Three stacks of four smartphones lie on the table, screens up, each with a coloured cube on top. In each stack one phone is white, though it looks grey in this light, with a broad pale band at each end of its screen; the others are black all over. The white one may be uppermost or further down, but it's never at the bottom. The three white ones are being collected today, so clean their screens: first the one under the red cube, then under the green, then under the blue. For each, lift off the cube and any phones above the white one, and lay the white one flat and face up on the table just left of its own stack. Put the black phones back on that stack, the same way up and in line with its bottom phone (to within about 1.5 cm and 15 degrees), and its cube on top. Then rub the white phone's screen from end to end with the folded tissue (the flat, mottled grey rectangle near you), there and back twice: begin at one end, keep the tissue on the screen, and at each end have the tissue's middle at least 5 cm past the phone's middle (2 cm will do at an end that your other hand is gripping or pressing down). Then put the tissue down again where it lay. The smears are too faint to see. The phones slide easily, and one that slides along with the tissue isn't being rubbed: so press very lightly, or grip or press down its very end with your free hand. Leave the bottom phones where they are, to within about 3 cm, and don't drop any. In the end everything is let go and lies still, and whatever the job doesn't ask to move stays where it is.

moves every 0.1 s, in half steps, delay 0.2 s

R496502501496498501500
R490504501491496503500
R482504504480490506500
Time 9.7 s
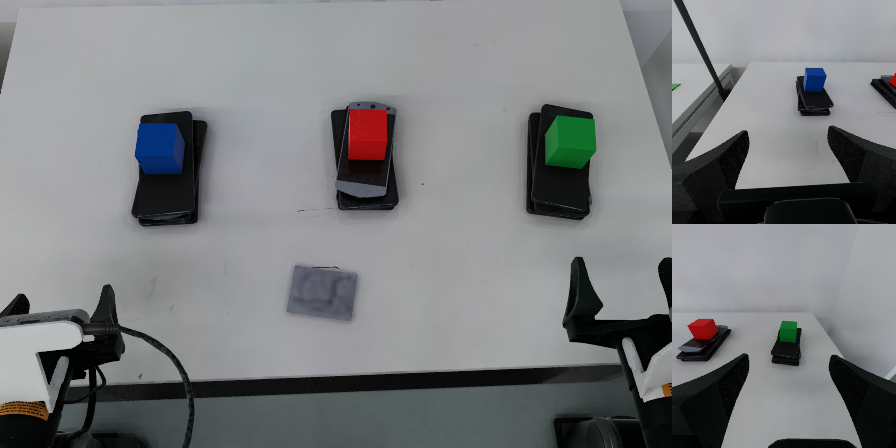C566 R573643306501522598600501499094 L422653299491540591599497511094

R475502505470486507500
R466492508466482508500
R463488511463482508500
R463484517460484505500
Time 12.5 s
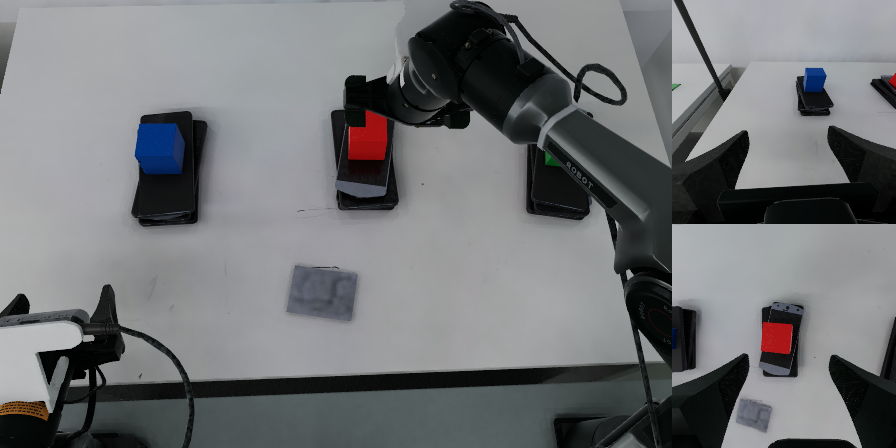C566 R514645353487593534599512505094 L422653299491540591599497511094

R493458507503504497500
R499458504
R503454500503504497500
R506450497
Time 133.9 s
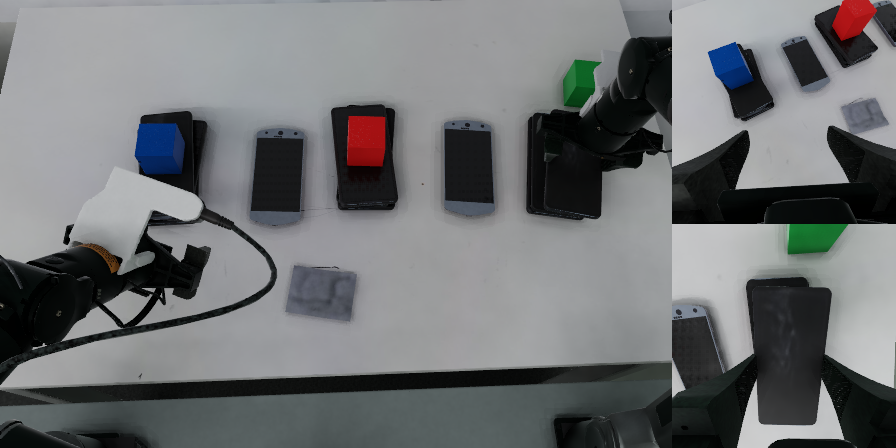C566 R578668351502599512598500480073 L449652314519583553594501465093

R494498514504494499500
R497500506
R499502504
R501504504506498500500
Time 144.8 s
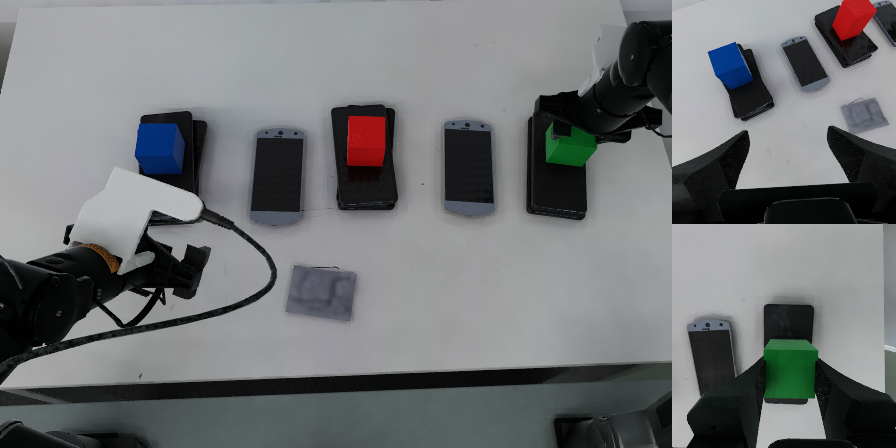C566 R576662357502598522599501486048 L449652314519583553594501465093

R503516497
R504520501
R506520503
R506518506
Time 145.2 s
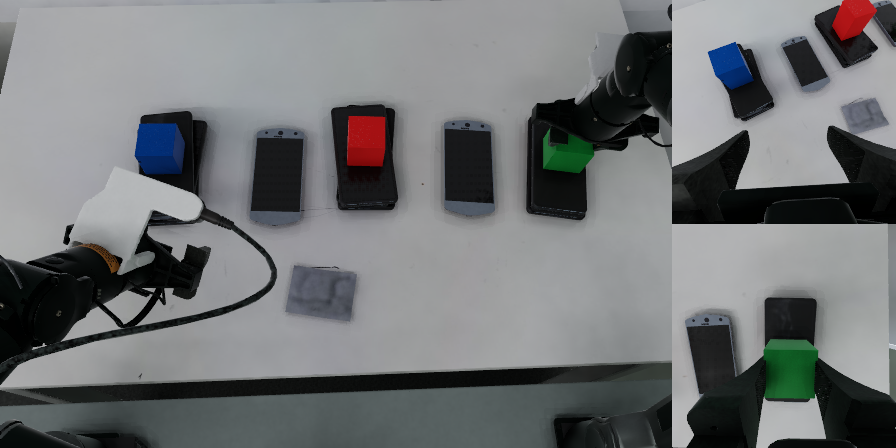C566 R575663355502597522599501486048 L449652314519583553594501465093

R506514503
R506514503
R506514503
R506514503
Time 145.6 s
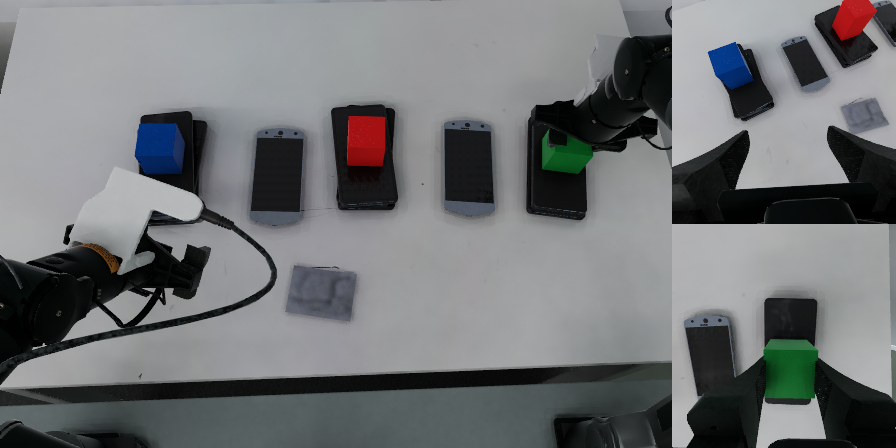C566 R575664355502597523599501486048 L449652314519583553594501465093

R506512503
R503506503
R503502503
R503502503
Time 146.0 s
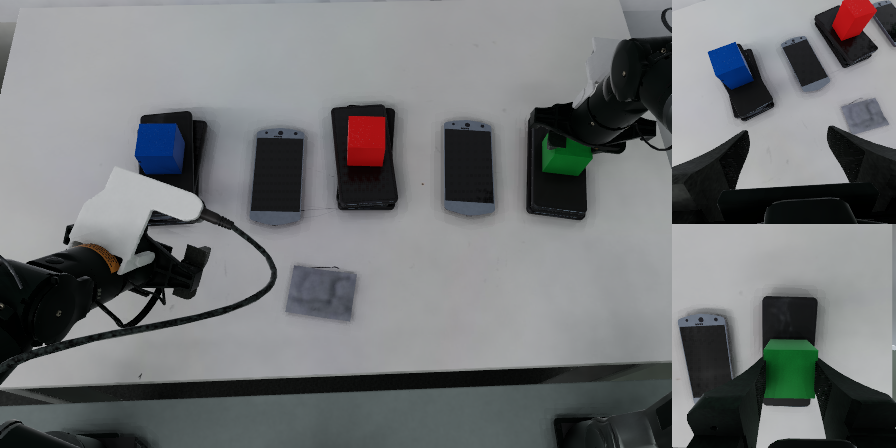C566 R576665355503597522599500487048 L449652314519583553594501465093

R501502501
hold
hold
hold
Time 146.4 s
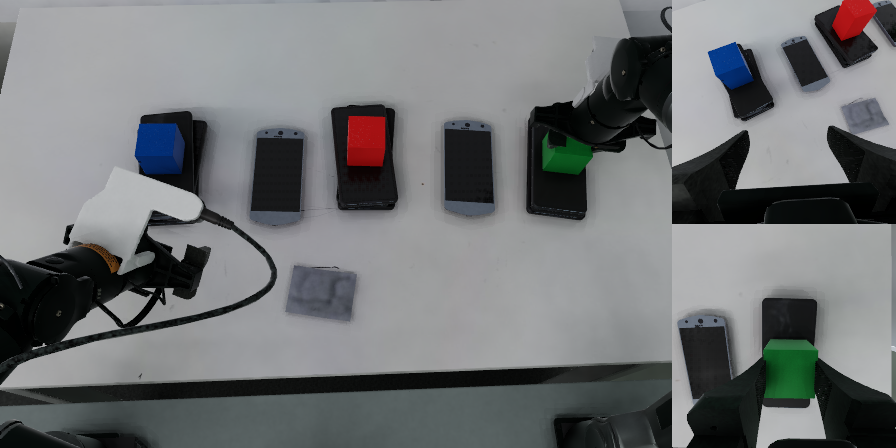C566 R576665356503597522599500487048 L449652314519583553594501465093

R500502500497500500520
R500502500497500500520
R500500497499500501512
R499496496
R499496496
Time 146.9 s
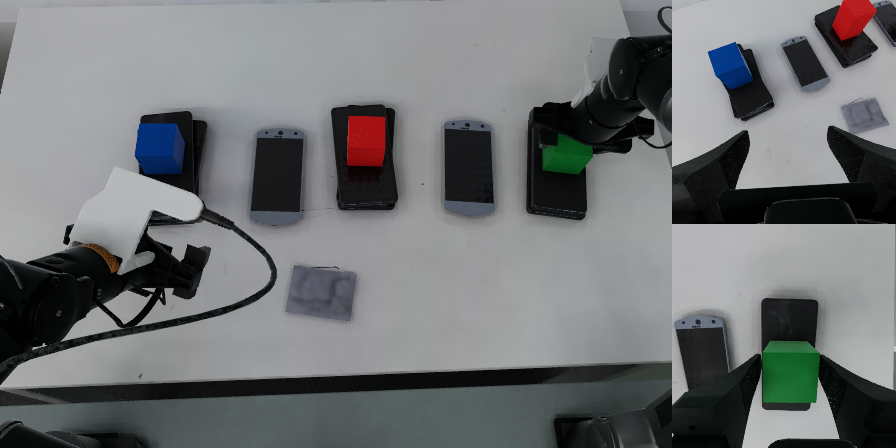C566 R576666356503598522599500487067 L449652314519583553594501465093

R499496496
R500474497
R500452497
R480428489499502501526
R462416479499502501526
R439440467497502503514
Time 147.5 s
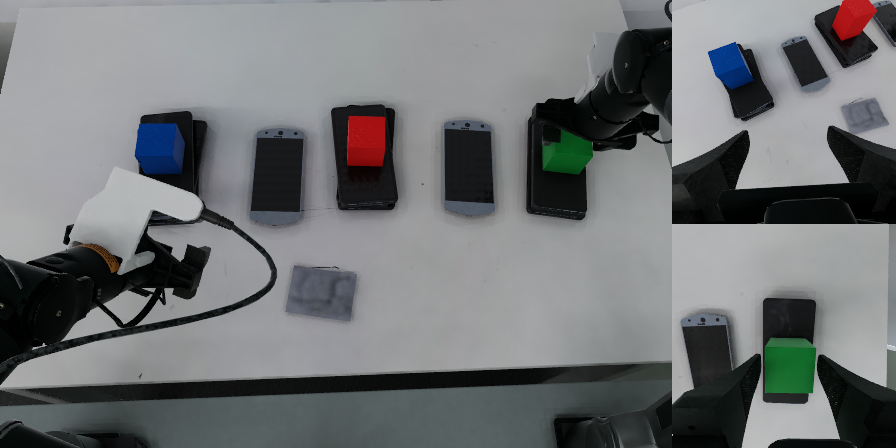C566 R576662355503598521599499487073 L449652314519583553594501465093

R425468459
R425490459496502501500
R427500454494504500500
R428504453494504500500
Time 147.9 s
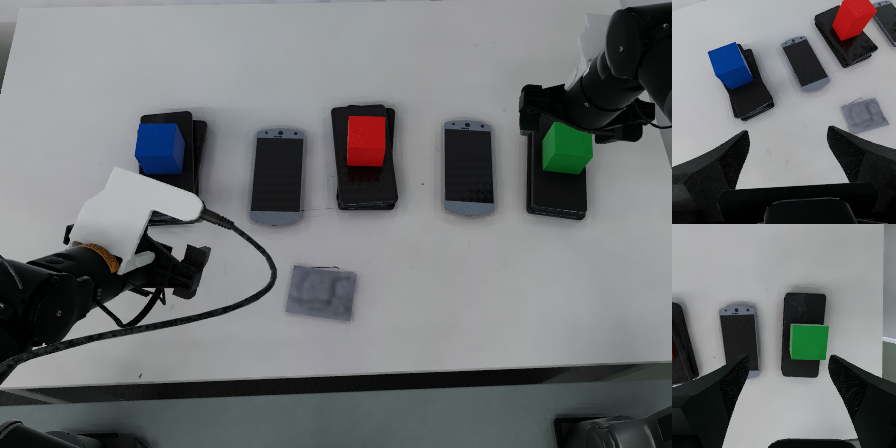C566 R568653352502598521599500488093 L449652314519583553594501465093

R431506453496504499500
R431508453496504499500
R431508453493504499500
R432508454493502499500
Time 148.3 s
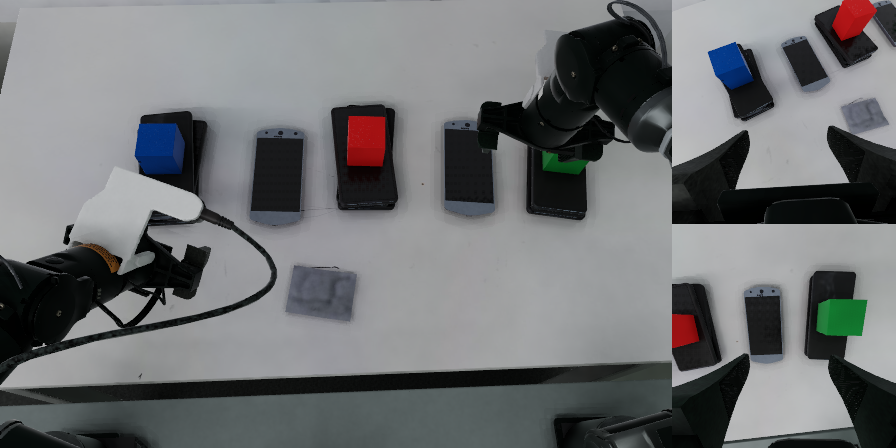C566 R553652344501598519599501487093 L449652314519583553594501465093

R431508453494502497500
R432510451494502497500
R434510453494504497500
R435512451494504497500
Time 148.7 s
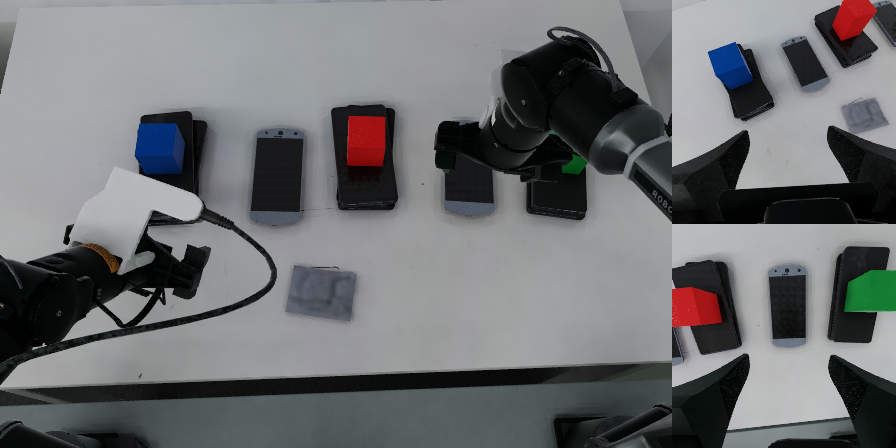C566 R542652338501598518599501487093 L449652314519583553594501465093

R434512453494504497500
R435514454494504497500
R435514457493504496500
R432518457493504496500
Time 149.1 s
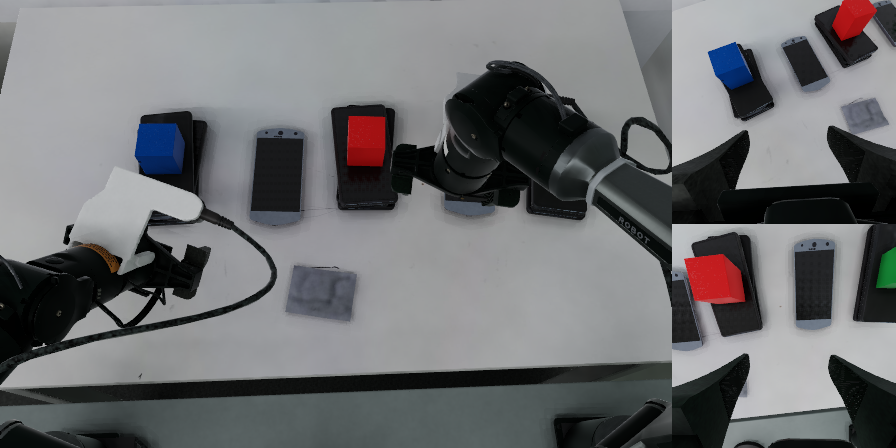C566 R528652329500599516599502486093 L449652314519583553594501465093

R434518459494504494500
R434520456494504494500
R432522454494504494500
R435524457494502494500
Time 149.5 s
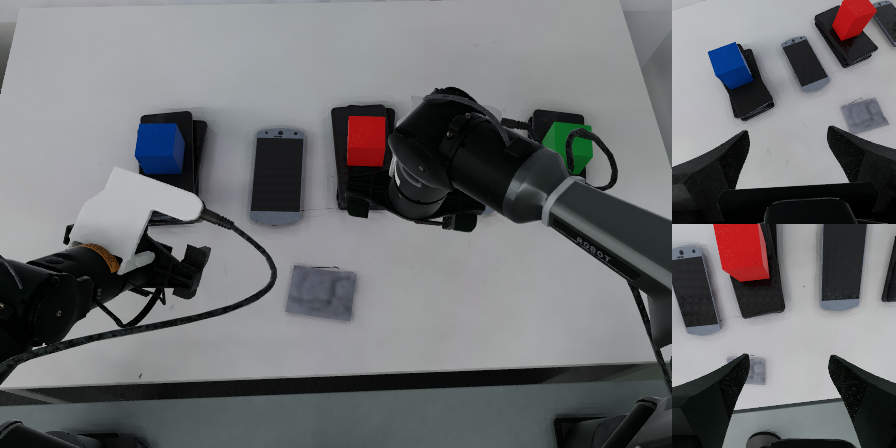C566 R516653322500599515599502486093 L449652314519583553594501465093

R435528457493502496500
R437530459493504496500
R442530461494504497500
R462524470496504496500
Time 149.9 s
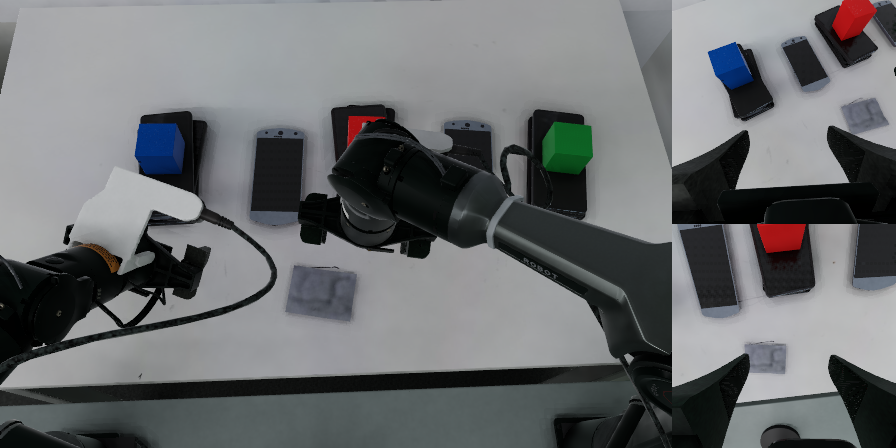C566 R504656316500599513599502486093 L449652314519583553594501465093

R475528477496504496500
R480532483
R482534487
R483532489
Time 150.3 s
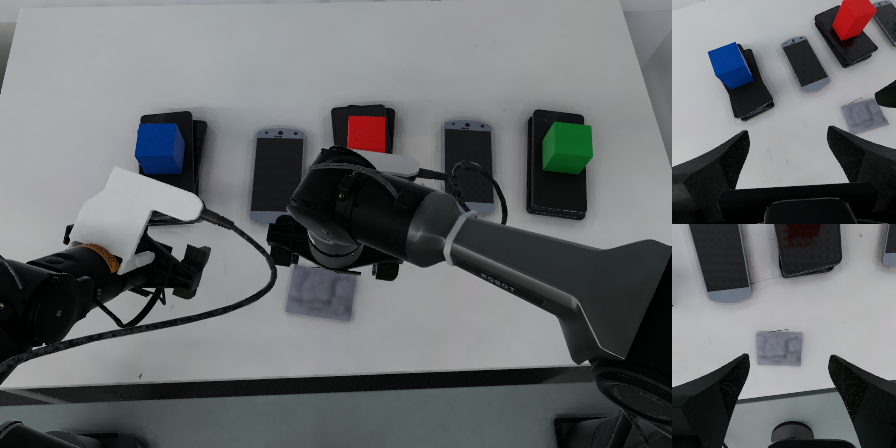C566 R497660311501599511599501485093 L449652314519583553594501465093

R486526491
R489524491
R492522491
R493522493
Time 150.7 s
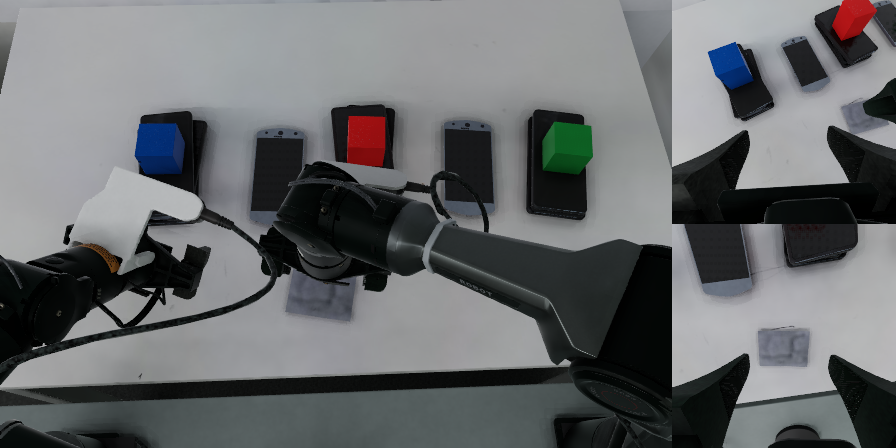C566 R494663309501599511599500485093 L449652314519583553594501465093

R493522493
R496520493
R499516496
R501510496
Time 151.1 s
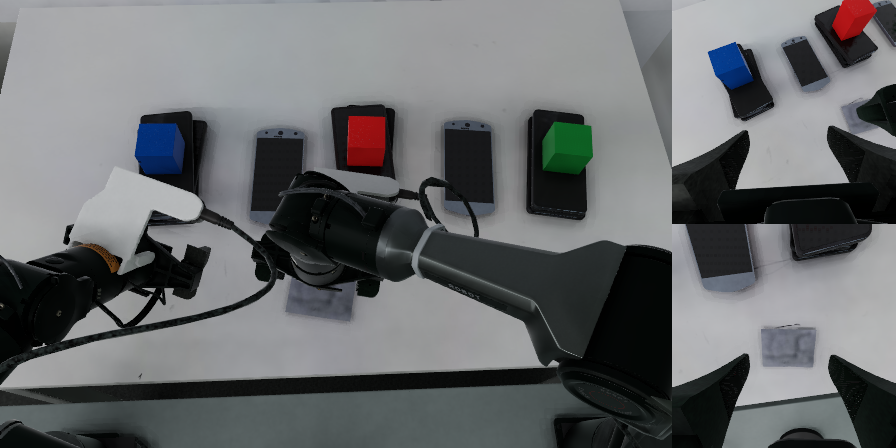C566 R493666308501599511599501484093 L449652314519583553594501465093

R503508497
R504508499
R504508499
R504506499
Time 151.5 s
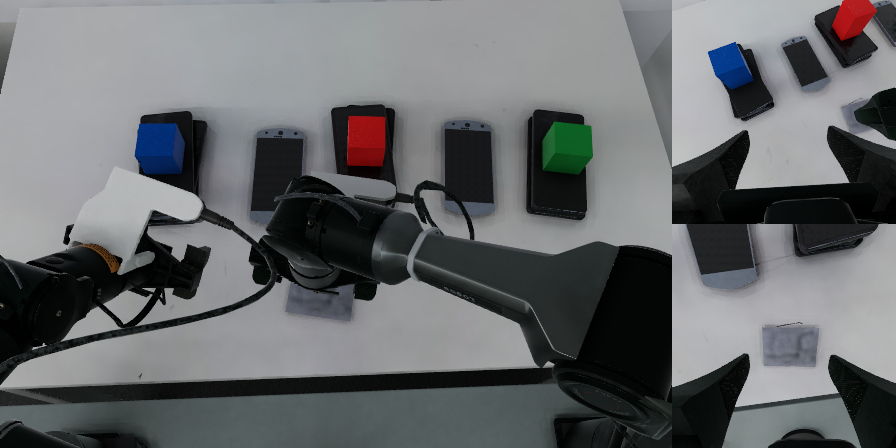C566 R492666308501599511599501485093 L449652314519583553594501465093

R504504499
R504504499
R503502500
hold
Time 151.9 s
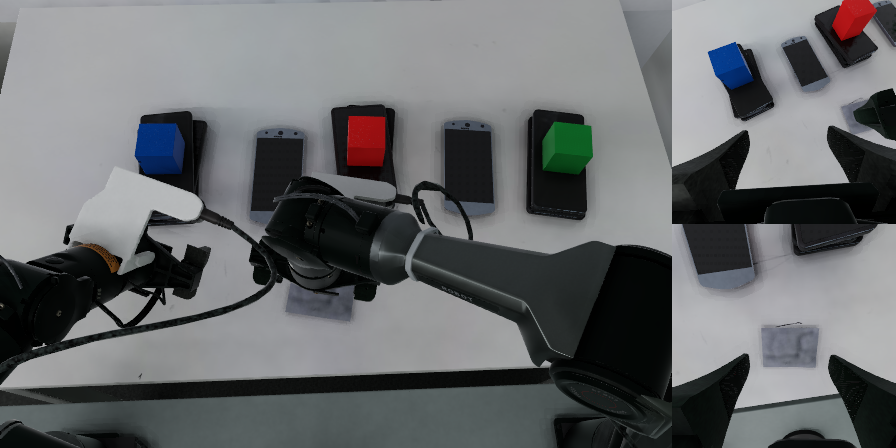C566 R492667308502599510599500484093 L449652314519583553594501465093

hold
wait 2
R503518509496498501500
R503534514493498501500
R503540517493498501500
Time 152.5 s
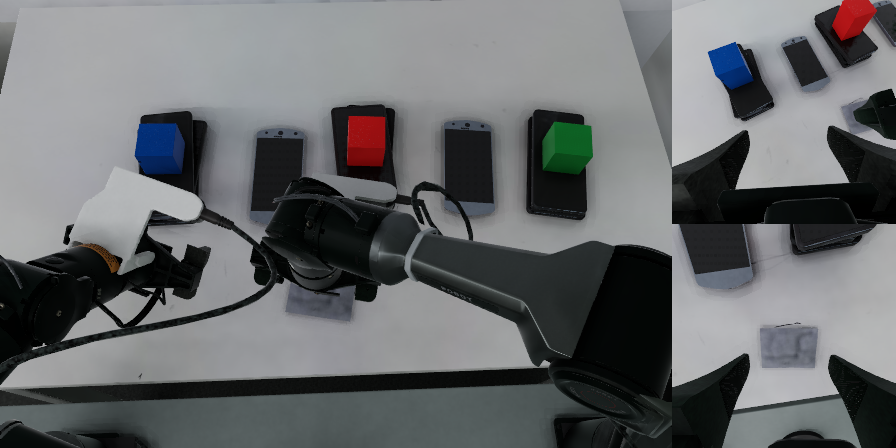C566 R492667308502599510599500484093 L449652314519583553594501465093

R503538511493500501500
R501532504
R500526500
R500522500
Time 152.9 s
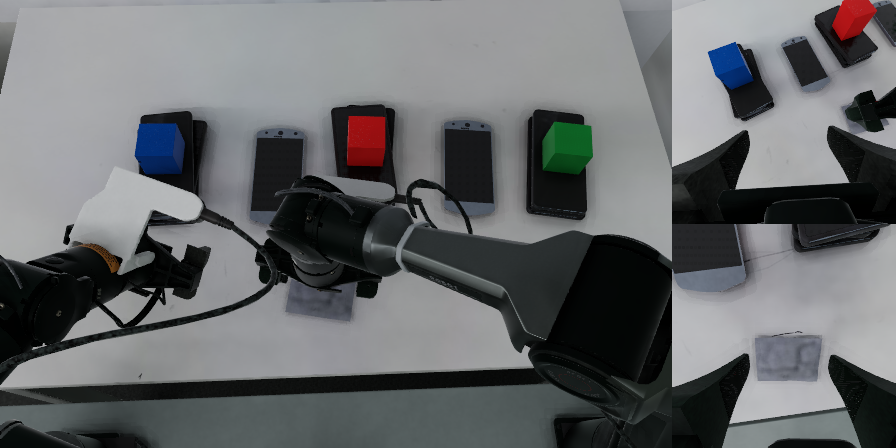C566 R493673310503600508599498485093 L449652314519583553594501465093

R499518501
R499514501
R500514500
R500514500
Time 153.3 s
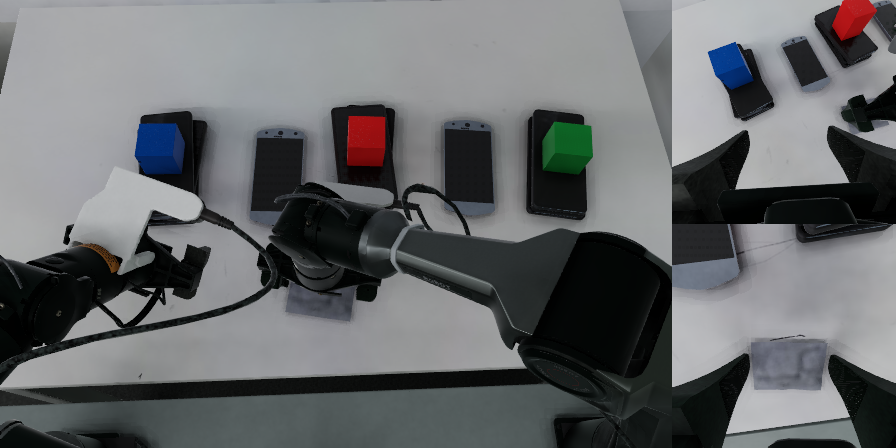C566 R493677310503600507599498485093 L449652314519583553594501465093

R500514500
R500508500
R501506499
R504506499497500500492
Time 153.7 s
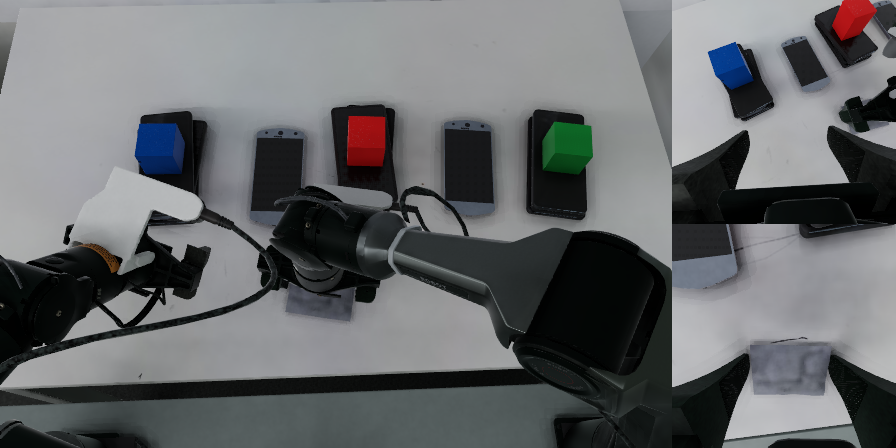C566 R493679310502600507599499485093 L449652314519583553594501465093

R504506499497500500492
R504506499497500500495
R504506499
R506506497
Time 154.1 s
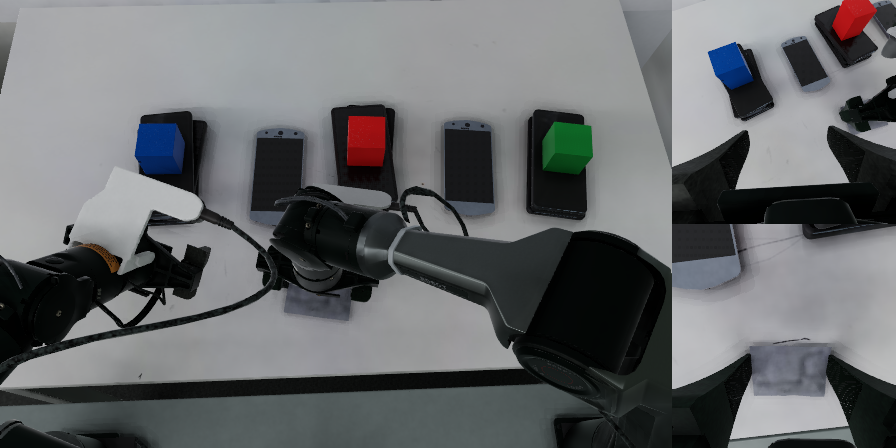C566 R492679310501600508599500486086 L449652314519583553594501465093

R506506497
R506506497497502500492
R506506497497502500492
R504506499499500499494
R503506497499500499495
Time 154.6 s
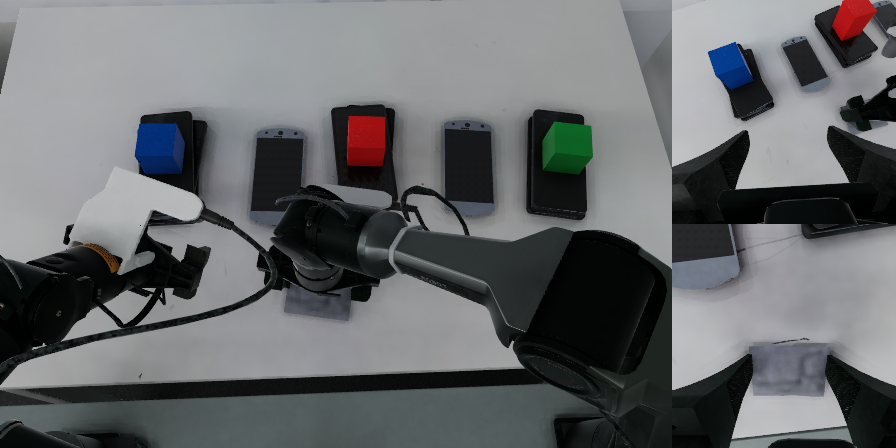C566 R493679310501600507599500486083 L449652314519583553594501465093

R503506497
R503506497
R503506497499500499506
R503506497
R503506497
R503504497
R503504497
R503504497
R503504497
R503504497
R507482501
R510458504
R531450523
R546442541500498500500
R552444553
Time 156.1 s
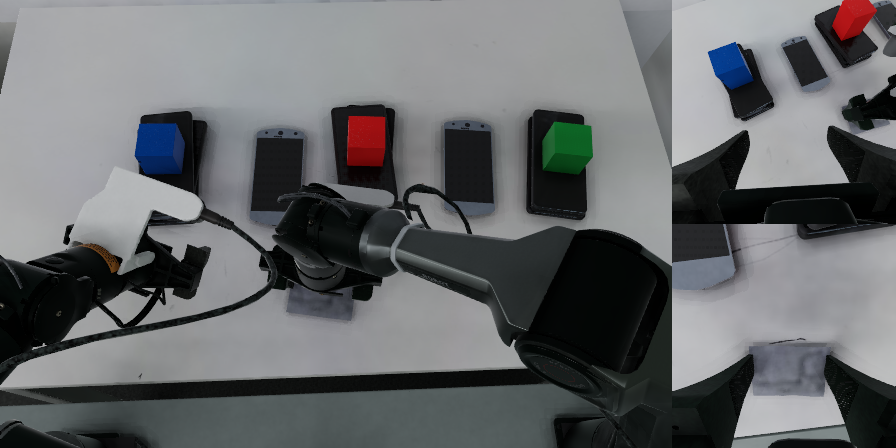C566 R494678310502600506599498486081 L449652314519583553594501465093

R559456554501496501500 L513502501497502503500
R565464554 L527504504493502504500
R566470556501494501500 L537506506491504506500
R545476537 L525506503493502504500
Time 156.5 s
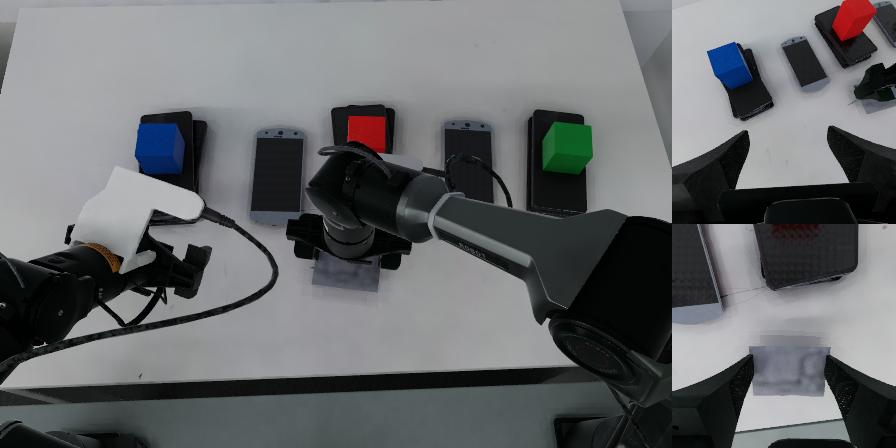C566 R501673317502600506599499486081 L449652314519583553594500465093

R544476538 L537504509493504507500
R548476543 L554502514493504510500
R562474554503496503500 L568500520496504513500
R544476538 L545500514499502510500
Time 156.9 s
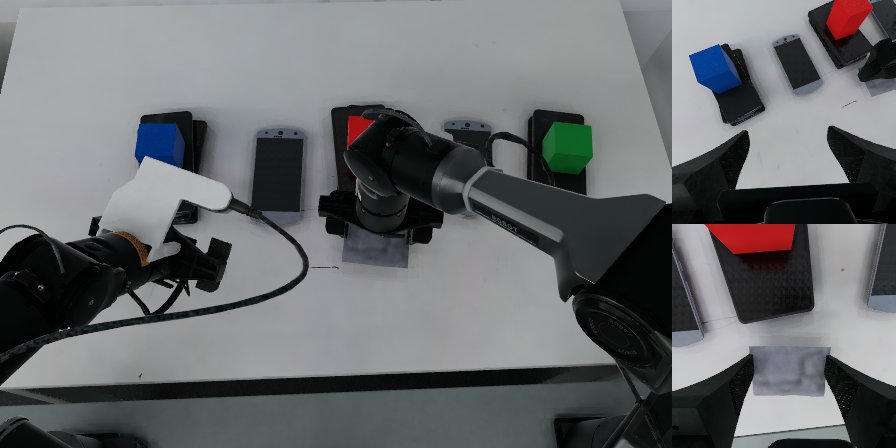C566 R511671325502600505599498488081 L455653316519585549593500464093

R544476538 L547498513500502508500
R546476544 L555496516503502509500
R560472556501496501500 L568494520504502510500
R542474543 L545494514504502507500
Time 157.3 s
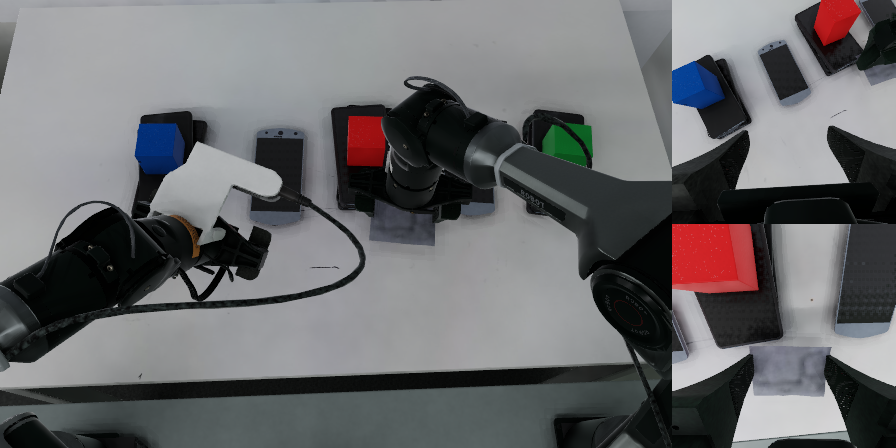C566 R521670332502600505599499489081 L466653320516587547593504462093

R542474543 L544492513507502507500
R546476547503496503500 L552490513508502506500
R559476557 L566488516511502506500
R542478543 L542488512508500506500
